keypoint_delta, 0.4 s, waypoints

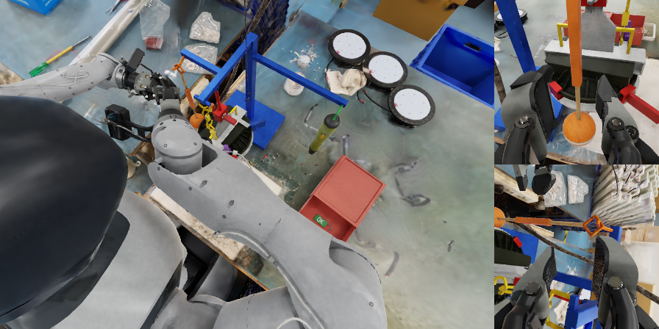R -194 509 336, -33 47 82, 15 -83 53, 32. L -254 704 480, 95 3 -31, -31 1 -95, 34. Camera 992, 0 95 31, 100 0 0

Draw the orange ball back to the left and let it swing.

R500500500500503498501495503 L535502487499499496502499505
